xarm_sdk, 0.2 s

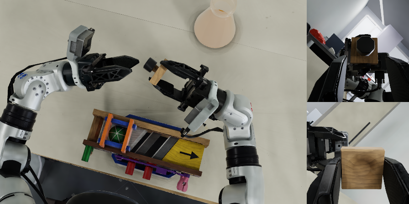R 330 -6 246, 14 92 37, 59 -38 71, 38. L 334 52 234, 16 -91 38, -72 15 68, 38. Camera 102 -44 918, 25 6 -97, 22 -98 0
right.set_servo_cartesian([330.3, -6.1, 246.1, 62.8, -36.7, -171.7])
right.set_gripper_position(384)
left.set_servo_cartesian([333.9, 52.3, 234.4, 60.5, -39.2, 29.8])
left.set_gripper_position(385)

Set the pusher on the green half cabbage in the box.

right.set_servo_cartesian([330.5, -6.2, 246.0, 62.8, -36.7, -171.7])
right.set_gripper_position(0)
left.set_servo_cartesian([336.2, 39.9, 240.6, 60.8, -39.4, 28.1])
left.set_gripper_position(384)
